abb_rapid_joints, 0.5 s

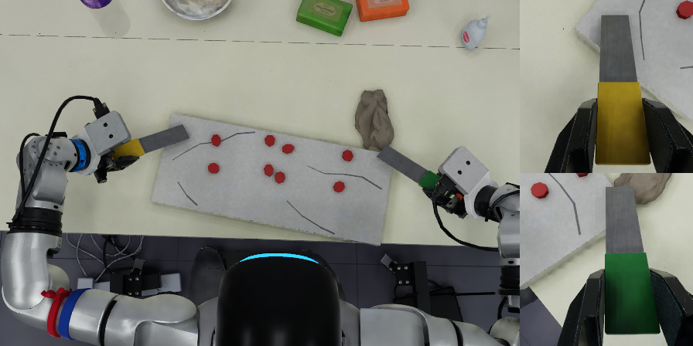R joints 8 -74 -16 -8 33 33 61, 226 -274 84, 40 45 -80, 73 -69 -3, 31. L joints -34 84 -29 13 -35 18 -67, 287 248 81, 28 -52 -81, -88 -47 0, 31. Camera 76 23 921, 20 0 -98, 0 -100 0
T_ROB_R: MoveAbsJ [8.2,-73.6,-16.4,-7.6,32.6,33.3,61.1], vmax, fine, tool0;
T_ROB_R: g_MoveTo 31.5;
T_ROB_L: MoveAbsJ [-34.3,83.6,-29.1,13.5,-34.8,18.2,-66.9], vmax, fine, tool0;
T_ROB_L: g_MoveTo 31.4;

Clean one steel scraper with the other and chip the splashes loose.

T_ROB_R: MoveAbsJ [14.0,-63.9,-26.4,4.4,32.3,26.5,56.9], vmax, fine, tool0;
T_ROB_R: g_MoveTo 0.0;
T_ROB_L: MoveAbsJ [-19.4,84.5,-19.6,25.2,-48.2,11.3,-54.6], vmax, fine, tool0;
T_ROB_L: g_MoveTo 0.0;
